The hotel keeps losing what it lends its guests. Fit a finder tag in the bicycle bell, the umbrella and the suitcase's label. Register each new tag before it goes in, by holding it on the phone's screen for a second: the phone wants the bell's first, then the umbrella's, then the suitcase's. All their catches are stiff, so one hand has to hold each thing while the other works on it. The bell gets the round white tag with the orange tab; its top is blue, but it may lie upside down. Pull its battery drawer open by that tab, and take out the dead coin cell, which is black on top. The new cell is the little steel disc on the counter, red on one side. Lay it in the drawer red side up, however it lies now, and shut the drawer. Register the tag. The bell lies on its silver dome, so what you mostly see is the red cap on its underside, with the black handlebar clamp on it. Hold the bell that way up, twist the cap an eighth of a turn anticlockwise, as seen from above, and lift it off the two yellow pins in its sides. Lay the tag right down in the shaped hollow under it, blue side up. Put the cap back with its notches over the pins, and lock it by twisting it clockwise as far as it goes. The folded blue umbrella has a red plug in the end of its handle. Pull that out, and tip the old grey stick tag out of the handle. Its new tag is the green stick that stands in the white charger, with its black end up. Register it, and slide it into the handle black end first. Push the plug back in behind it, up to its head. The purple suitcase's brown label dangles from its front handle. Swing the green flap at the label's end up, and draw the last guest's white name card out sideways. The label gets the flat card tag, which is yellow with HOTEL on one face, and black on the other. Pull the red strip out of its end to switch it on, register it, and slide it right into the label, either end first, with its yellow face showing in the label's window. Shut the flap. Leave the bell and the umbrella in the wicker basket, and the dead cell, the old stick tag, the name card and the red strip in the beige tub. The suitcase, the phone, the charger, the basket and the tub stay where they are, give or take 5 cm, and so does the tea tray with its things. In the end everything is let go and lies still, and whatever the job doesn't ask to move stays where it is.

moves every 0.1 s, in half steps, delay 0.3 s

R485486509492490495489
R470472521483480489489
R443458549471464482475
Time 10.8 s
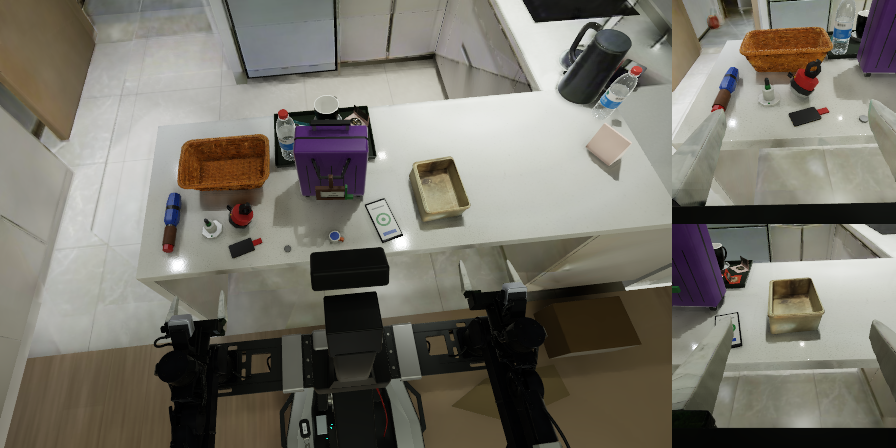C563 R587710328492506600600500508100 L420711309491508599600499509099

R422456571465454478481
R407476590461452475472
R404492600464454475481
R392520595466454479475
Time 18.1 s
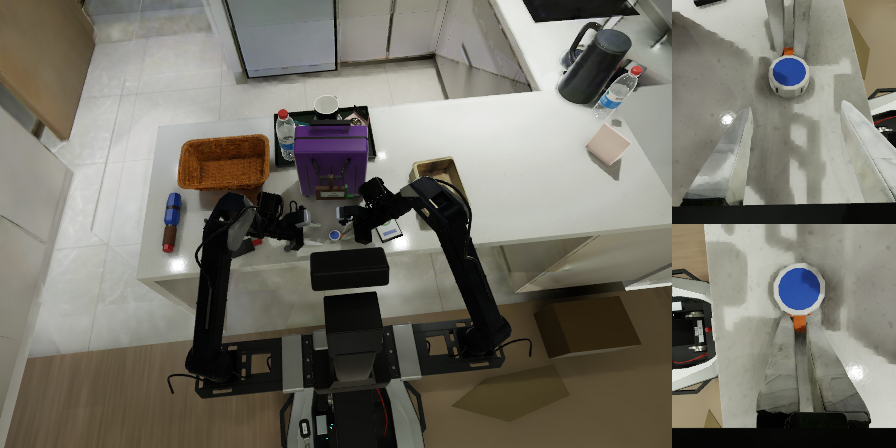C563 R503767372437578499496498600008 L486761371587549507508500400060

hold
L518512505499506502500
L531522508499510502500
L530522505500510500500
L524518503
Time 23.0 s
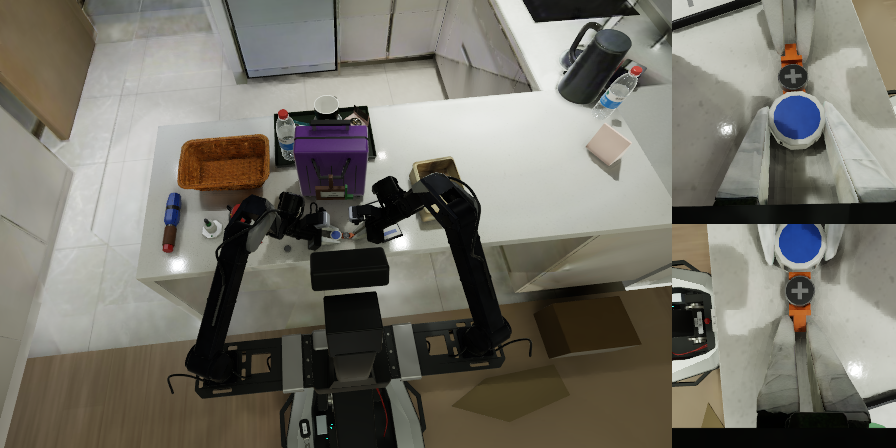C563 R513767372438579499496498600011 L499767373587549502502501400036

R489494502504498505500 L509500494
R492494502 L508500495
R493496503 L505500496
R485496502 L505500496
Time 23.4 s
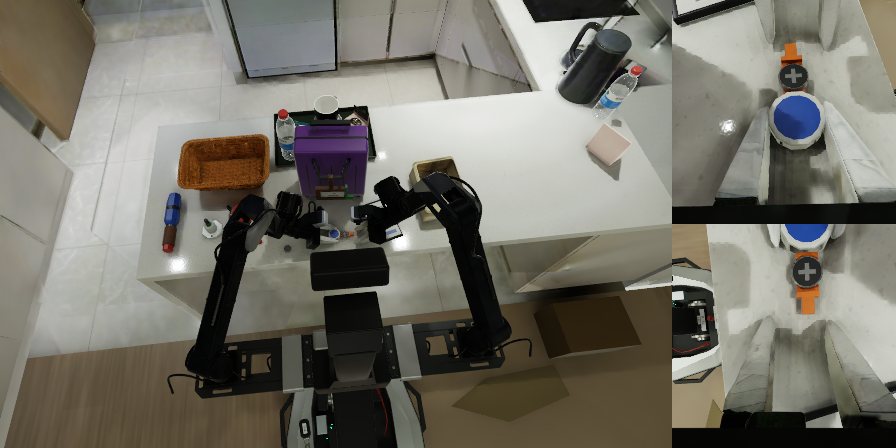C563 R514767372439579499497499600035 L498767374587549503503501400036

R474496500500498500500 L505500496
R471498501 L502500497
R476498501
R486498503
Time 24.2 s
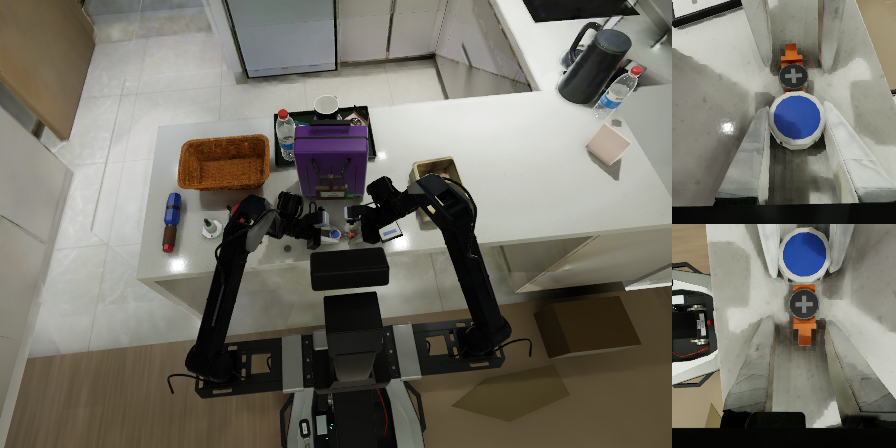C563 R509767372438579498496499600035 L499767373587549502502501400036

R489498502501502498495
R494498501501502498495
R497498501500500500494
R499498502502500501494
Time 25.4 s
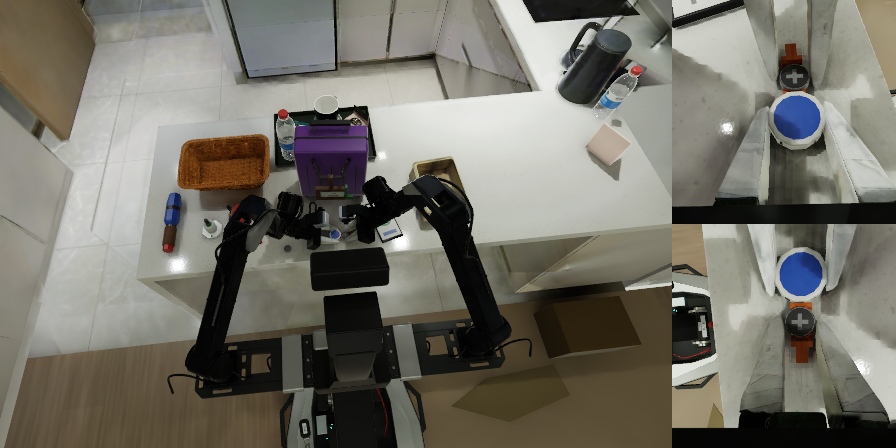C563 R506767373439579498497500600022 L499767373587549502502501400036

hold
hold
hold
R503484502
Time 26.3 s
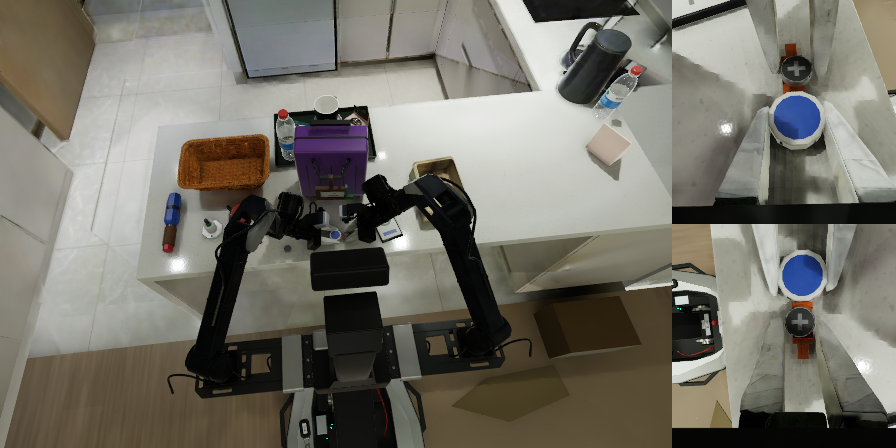C563 R507764372440580497497501600021 L499767373587549502502501400036

R621460560500574496500 L502500501502500501521
R624462562500576496500 L502500501502500501521
R621464560500576496500 L499500502500500500518
R622468561500576496500
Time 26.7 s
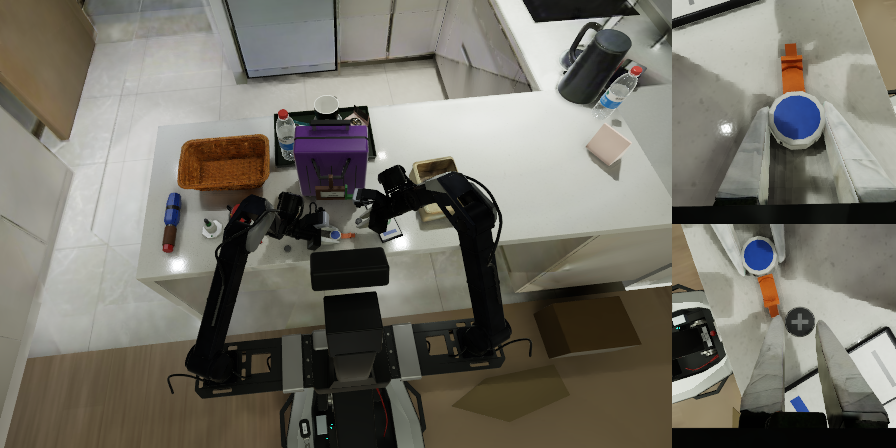C563 R519753379443580515527501596021 L499767373587549502502501400036

R621474563500574496500 L482486498
R622478565502576497500 L463470498
R623490564500576496500 L436456497500496504500
R621496563500574496500 L418444498500496507500
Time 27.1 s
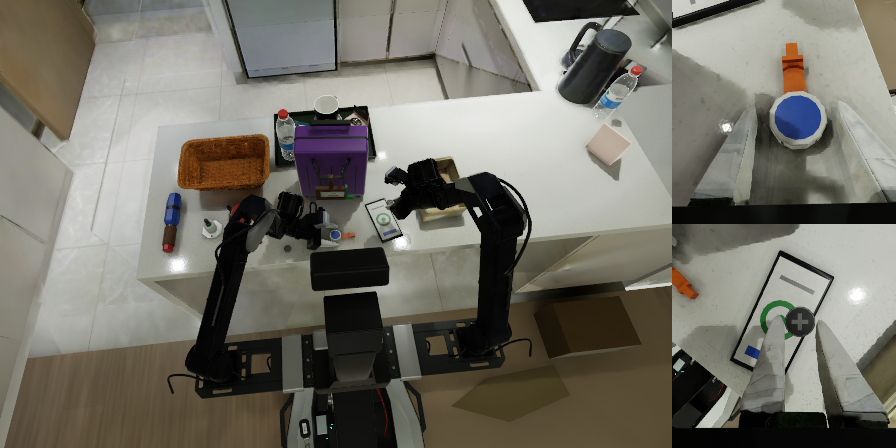C563 R543747391461583541572500569021 L499767373587549502502501400055

R619500563500574496500 L397452487501494517493
R616504559499572494500 L380466476498490525493
R584530544498552496500 L372474466496488528491
R555552530499532497500 L373476465499488528494
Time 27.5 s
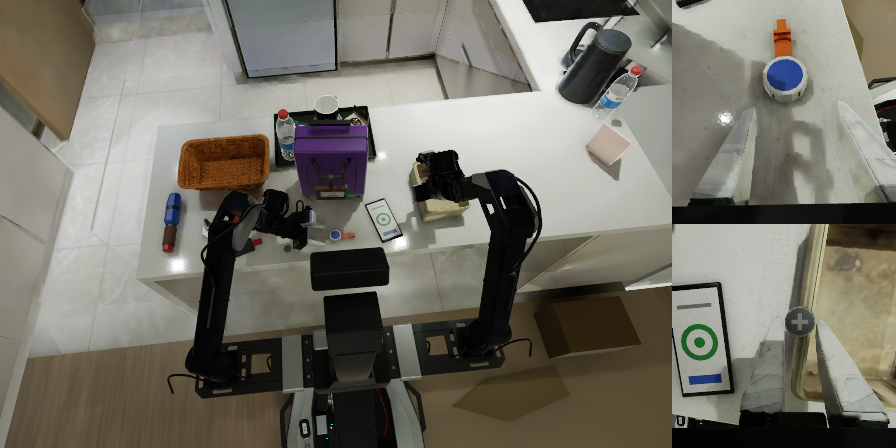C563 R566745403490583554597497522021 L486762371584554502502500400054

R526574512498514499500 L389476470499490523500
R509584501 L403478474499492521500
R502568497 L442488487501494513500
R500552496 L473494497501496506500
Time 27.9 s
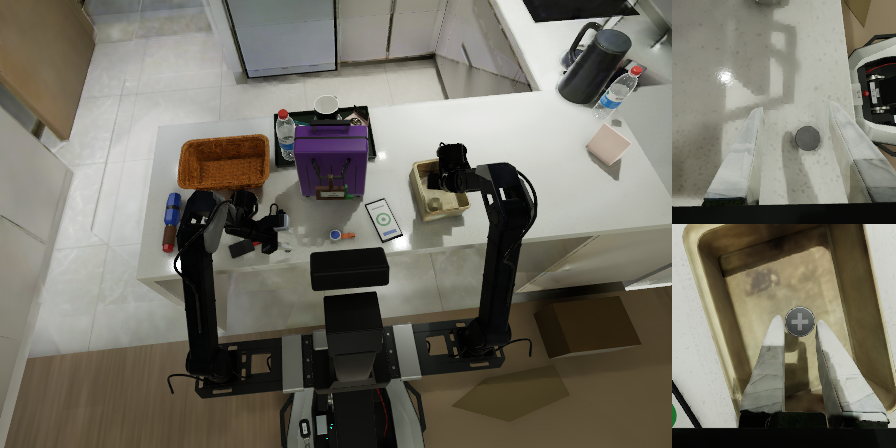C563 R581751411510583554599495490021 L462759364571570506508500400044

R501526498 L502504501
R500508500 L512510503
L513508501
L507502500
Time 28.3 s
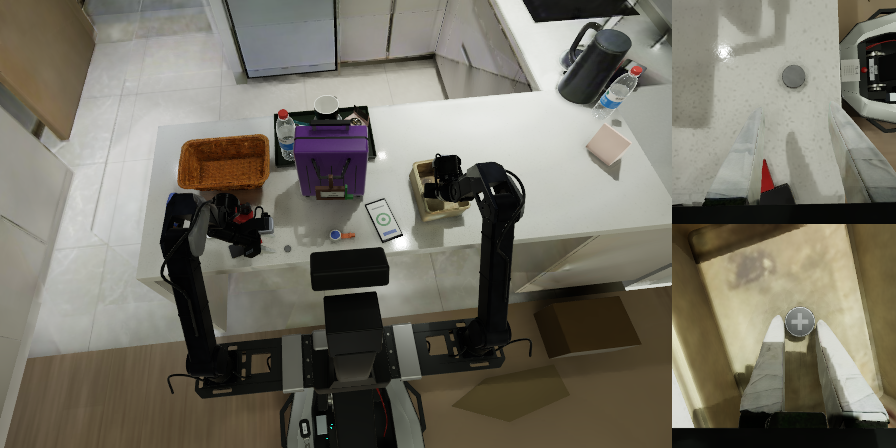C563 R581763410510584553599495489021 L451757361565576507512500401044

L502496504
L501496506
L501496506
L502496504
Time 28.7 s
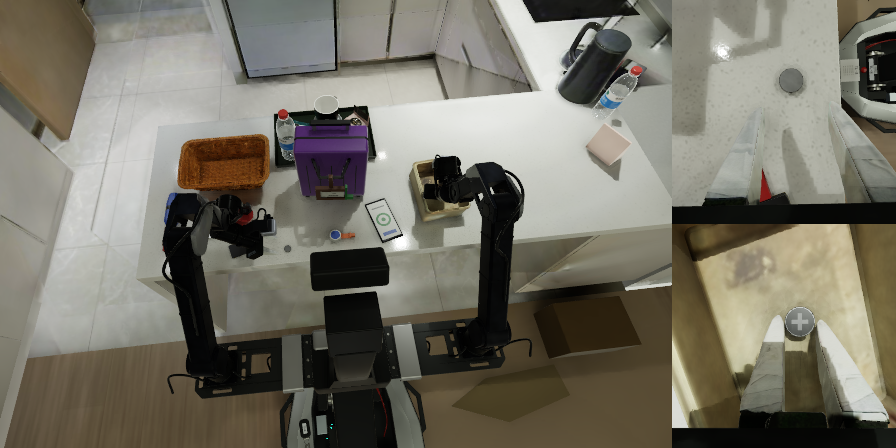C563 R581764410510584553599495489021 L453759361565576507511499401044

L501496503
L501496503
hold
hold
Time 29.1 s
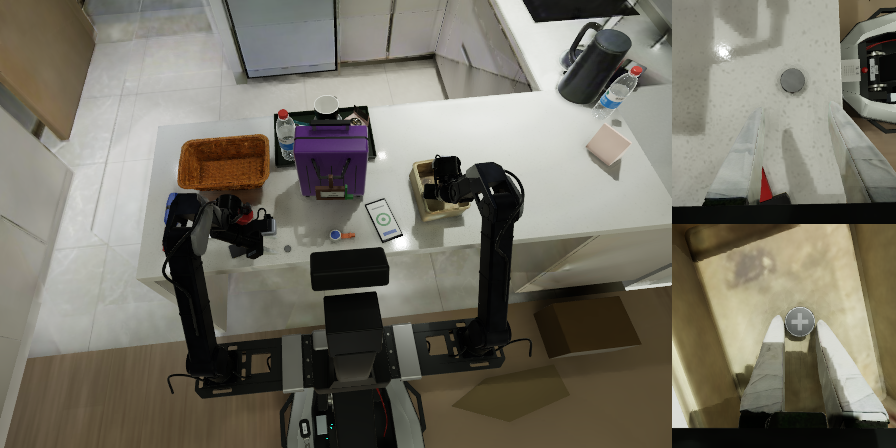C563 R581764410510584553599495489021 L453759361565576507512500401044

R500500500500500500514 L513514501
R502500501500500500514 L528530504
R502500501500500500509 L535538501
L531540496
R496478500503498499500 L524532499
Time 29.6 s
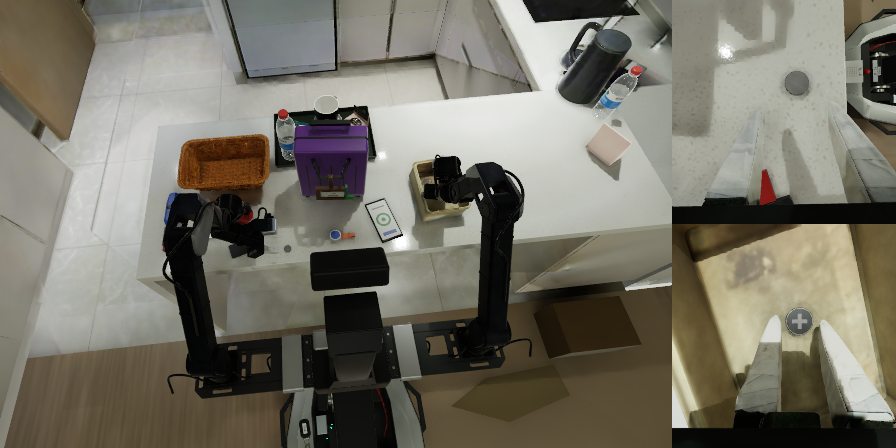C563 R581764410510584553599495489030 L454760362565575509512501401044

R493456500 L521528501
R492436497 L512516500
R493434496 L504508498
R495442497
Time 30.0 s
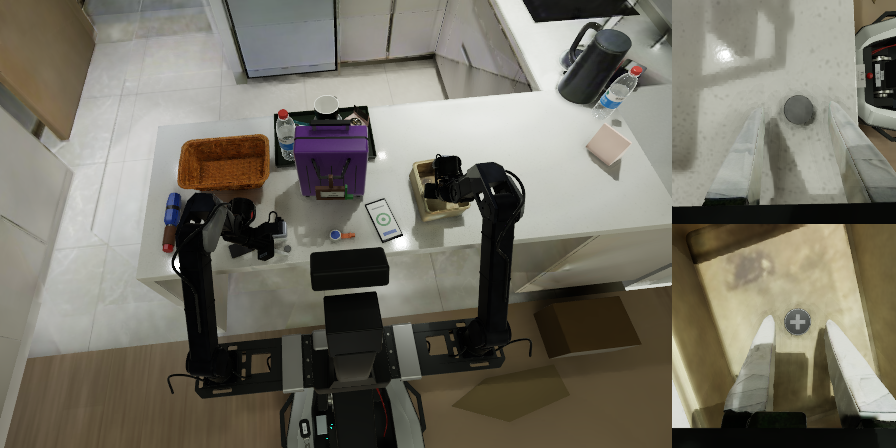C563 R581762410510584554599495489034 L460766363565575508512501401044

R497454498
R498464496
R498468496
R497474498
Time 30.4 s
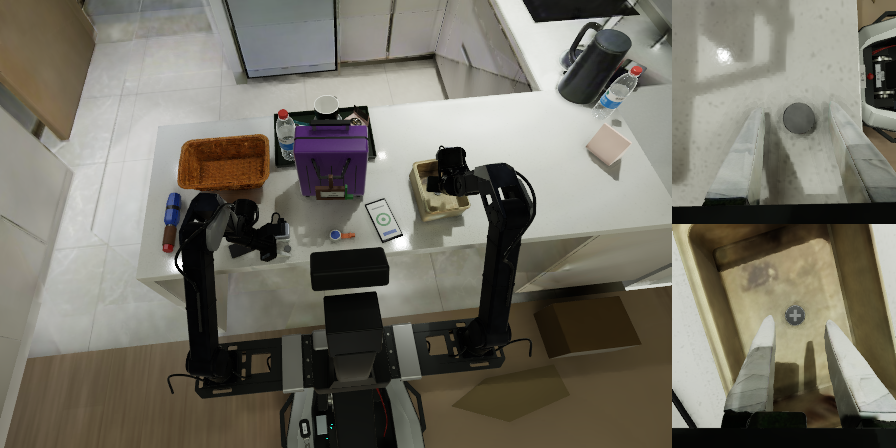C563 R581751409510583554599495489034 L461768363565575508511500401044

R497476501
R497484501
R497484498
R497484498
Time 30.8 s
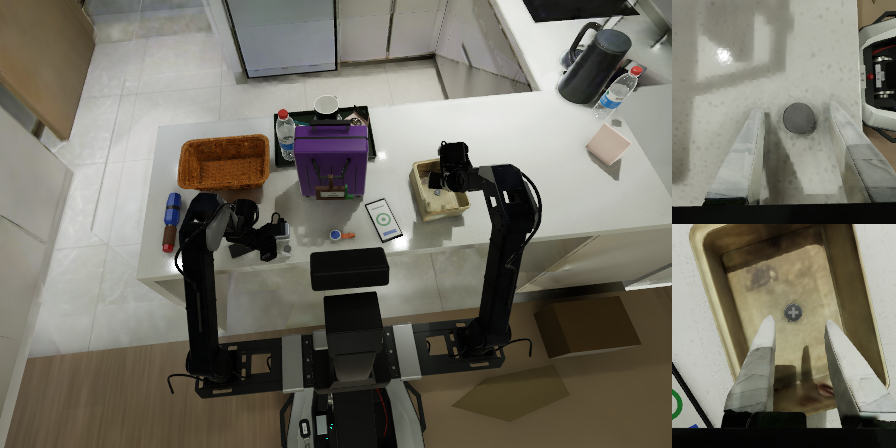C563 R581745409510584554599495489034 L461768363565575508511500401044

R497482498
R497486501
R497492501 L500500500499500502495
L501500498499500502495
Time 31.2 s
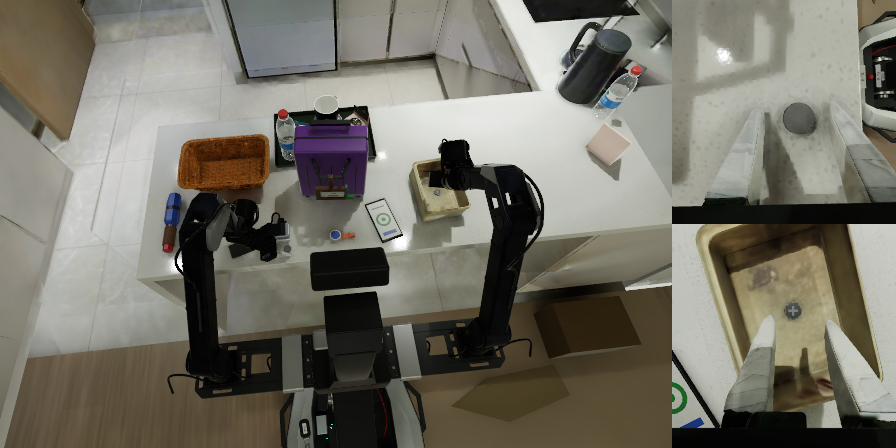C563 R581743408510584554599495489034 L461768363565575508512500401044

L500500500500500500494
L499500502500500500494
L500500500500500500494
L500500500500500500494
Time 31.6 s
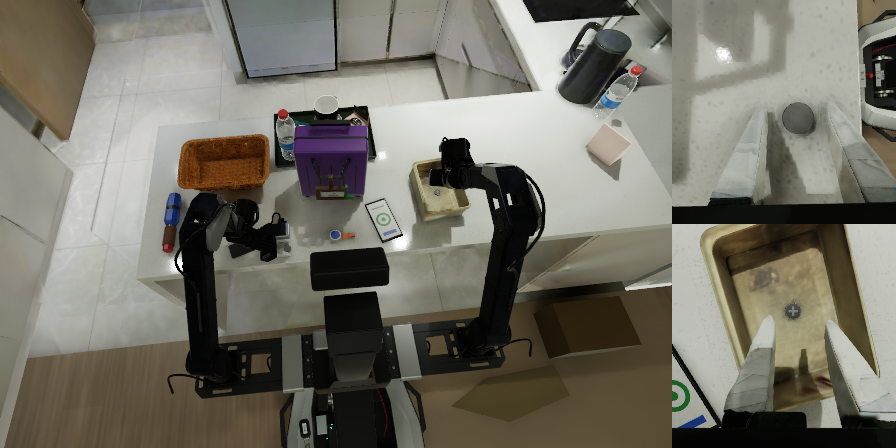C563 R581741408510583554599495489034 L461768363565576508512500401039

L500500500500500500494
L500500500500500500494
L500500500500500500494
L500500500500500500494
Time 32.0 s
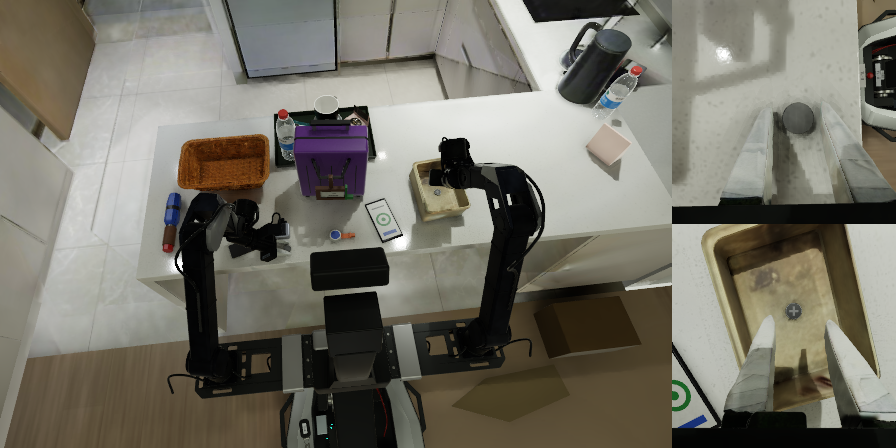C563 R580741408510583554599495489034 L461768363565576508512500401031

L500500500500500500494
L500500500500500500494
L500500500500500500494
L500500500500500500495
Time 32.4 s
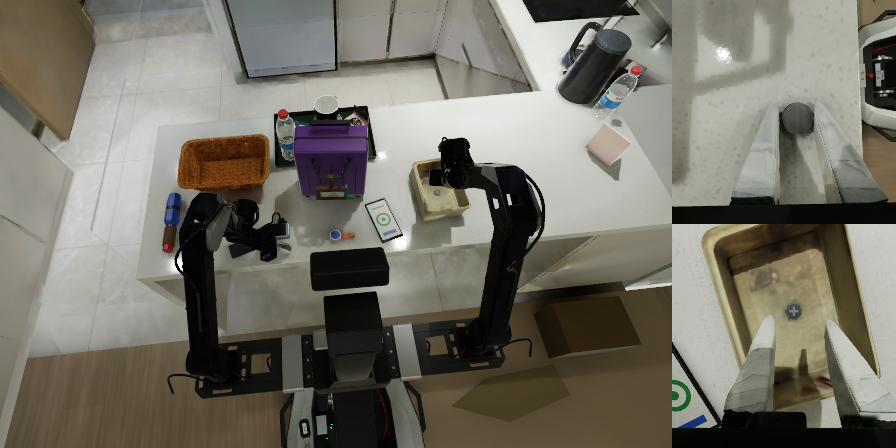C563 R580741408510583554599495489034 L461768363565576508512500401023

L500500500500500500495
L500500500500500500507
hold
hold
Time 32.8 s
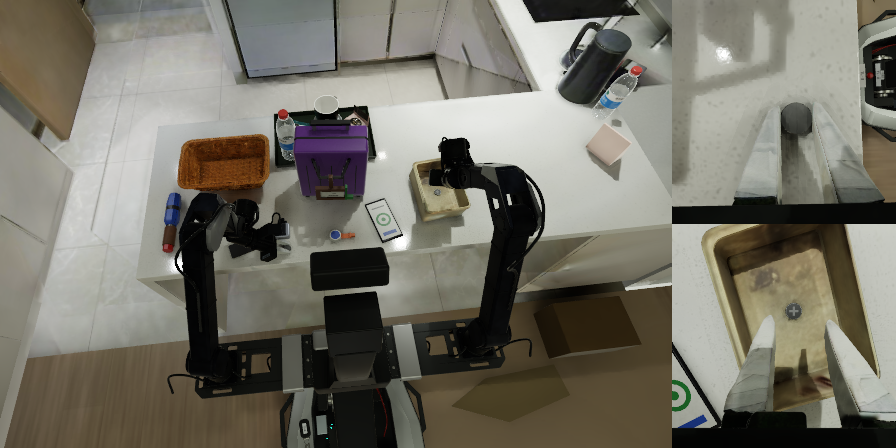C563 R580741408510583554599495489034 L461768363565576508512500401021

hold
R483502489491502511500 L501482503
R467504477483506520500 L501466506501500498500
R439500461471508534500 L511454505511508498500
R419498449463510543500 L522448509525514497500
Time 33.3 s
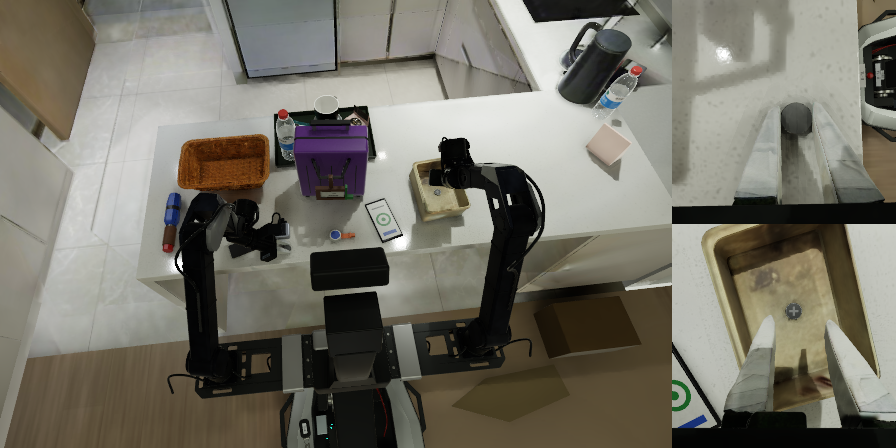C563 R580741408510584553599496489034 L461768362565576507512500401021

R406496438456510550500 L548460509544526495500
R401494435454510554500 L566474508558536491500
R401496435453512555500 L576484503562542492500
R401496435453512555500 L574490502562542492500
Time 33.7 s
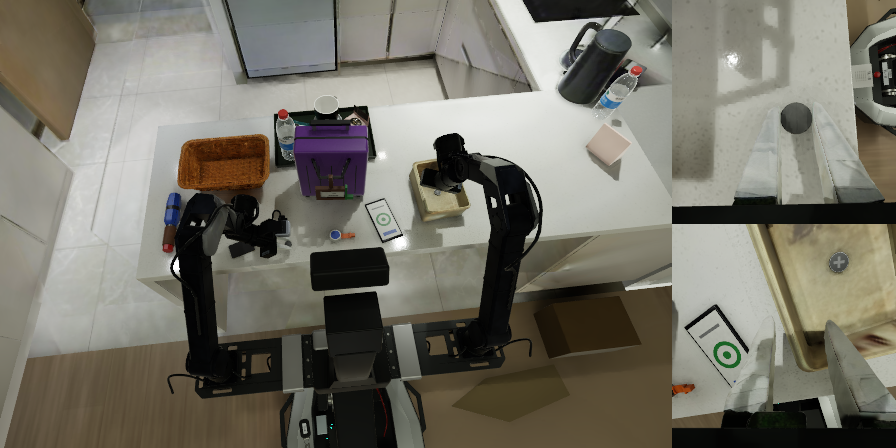C563 R567741399490593535596518480034 L463760364566574512505511401021

R402498431451512554500 L575490505562542492500
R403500429450512556500 L575490505562540492500
R413502435456512550500 L576486508563540490500
R426506441462510542500 L577484509563542490500
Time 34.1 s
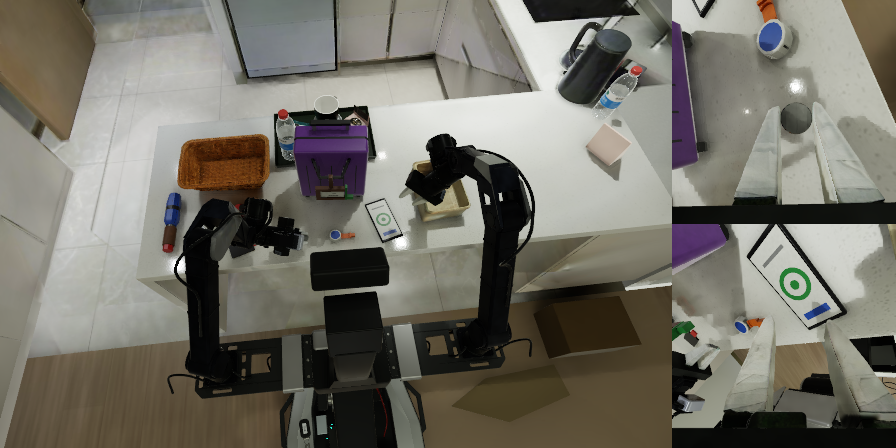C563 R548739387454589507580545461034 L477756366574563523481552417021

R447508460476504527500 L575486509565540491500
R464510475486502515500 L575486509565540491500
R479514489494502506500 L576484510565540491500
R484516492 L576484510563540490500
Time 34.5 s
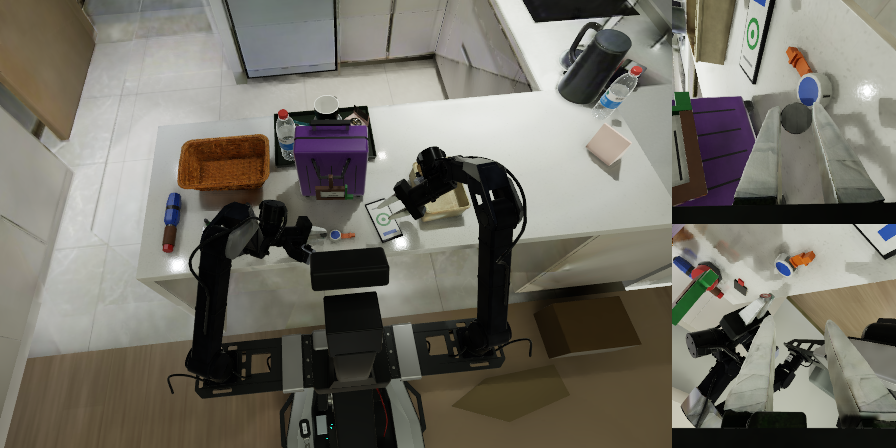C563 R531738376428568490559554441034 L491754368584548525466583456021

R492512495 L576482510563542490500
R496506495 L576484510563540490500
L566484511555534492500
L558488509548530492500
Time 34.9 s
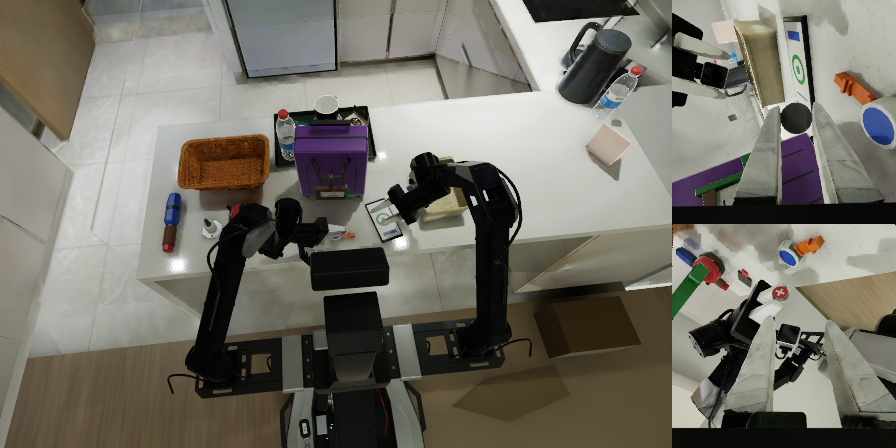C563 R527740374425565489556555438034 L505751370593534518465593507021

L541490507532522494500
L527492505521514497500
L512496503508506498500
L506496502
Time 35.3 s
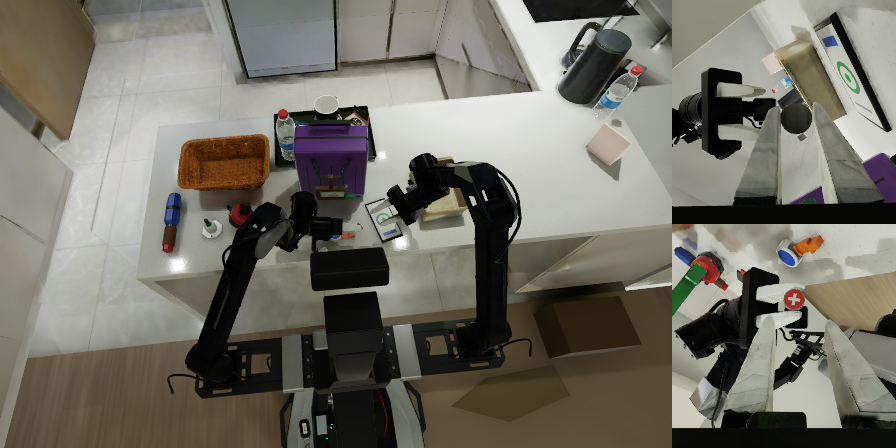C563 R527740374425565488556555438034 L517748371597524506475585547021

hold
hold
L503496499
hold
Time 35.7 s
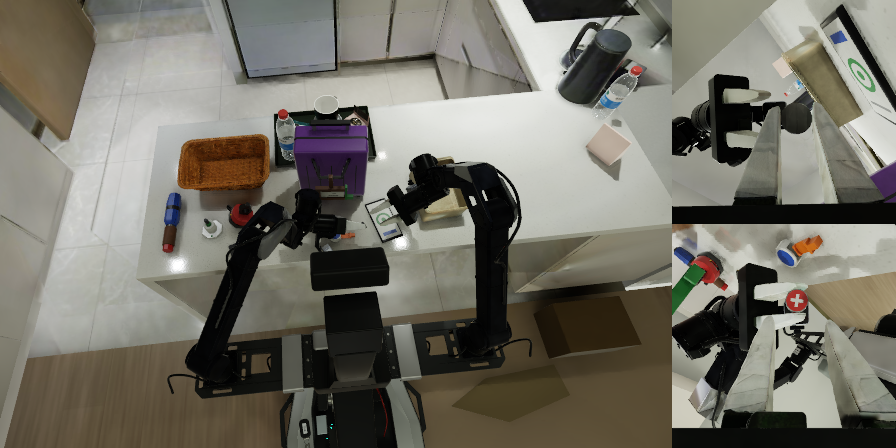C563 R527740373425565488556554438034 L519748372597523504478582553021

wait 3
R487510499
R478518498
R480518494
R484518495
R487514499
R487514499
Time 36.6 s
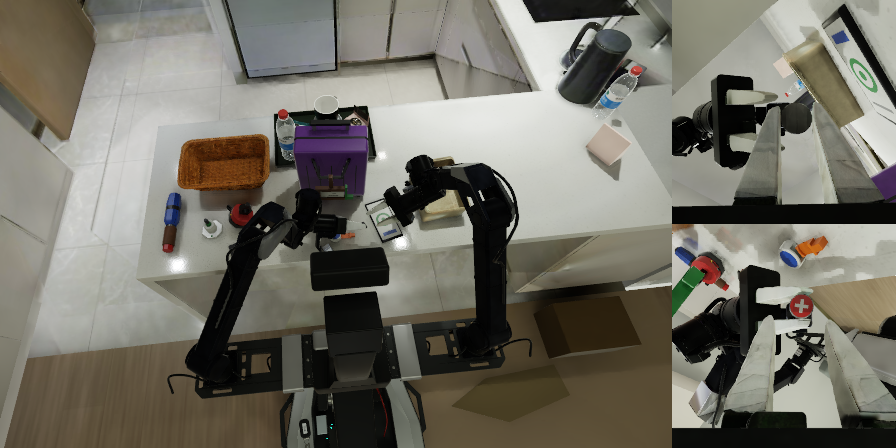C563 R524742373424564488556555438034 L520748372597523504479582553021

R489514498
R489514498
R489514498
R490514496
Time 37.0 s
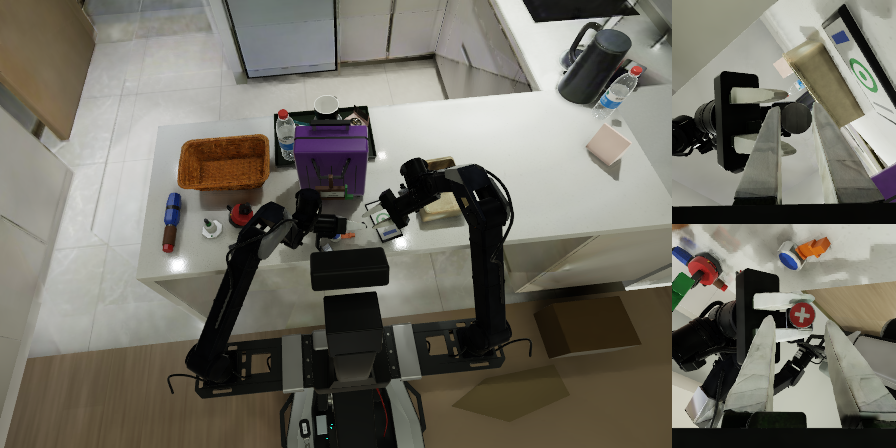C563 R521744373424564488556555438034 L520748372597523504479582553021

R494510498
R500506500499500497495
R502504501499500497495
R502502501501500498494
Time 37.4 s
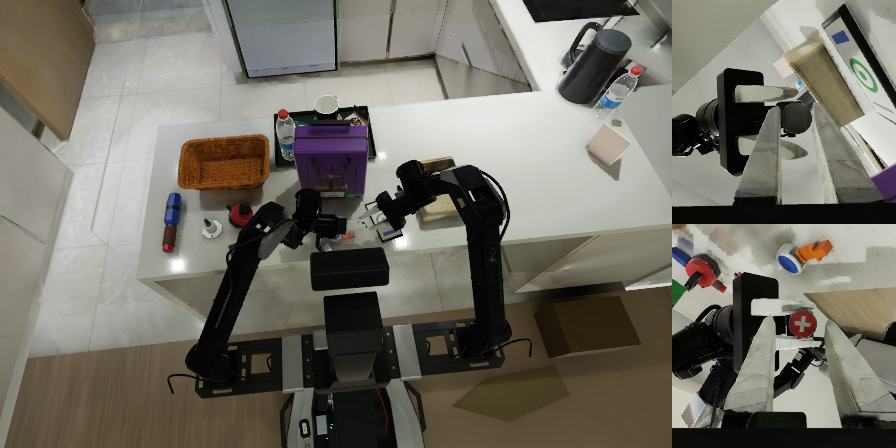C563 R519746372424564488556555438034 L520748372597523504479582553021

R501500503501500498494
R501500503501500498494
R499500502500500500494
R500500500500500500494
